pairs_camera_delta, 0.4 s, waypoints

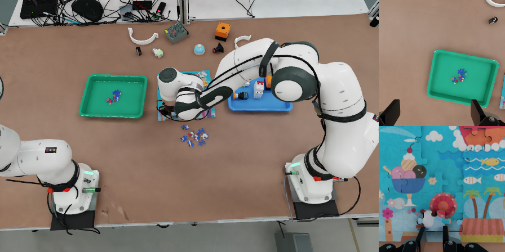R -79 -54 1179, 1 38 92, 100 -8 2, 25. L -505 -440 832, -3 41 91, 99 -12 8, 90. Camera 1076, -1 -41 -91

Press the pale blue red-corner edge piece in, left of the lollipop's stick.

R: position x=-3 y=+4 z=-8 rotation rx=-1.9 ry=+0.9 rz=+0.9 grip=-10
